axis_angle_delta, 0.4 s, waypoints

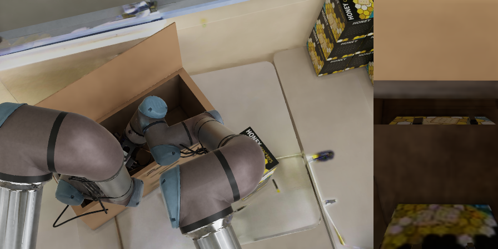R 528 279 115, -33 46 -83, -81 -58 0, 44. L 457 374 135, -14 19 -97, 81 59 0, 44. Camera 85 38 1683, 35 1 -94, 2 -100 0

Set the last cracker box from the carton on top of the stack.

right position: 0.5 -0.9 4.7; rotation: -0.85 -0.53 0.05 4.9; gripper: 4.3
left position: 0.9 -1.3 3.4; rotation: -0.79 -0.61 0.00 5.3; gripper: 4.4
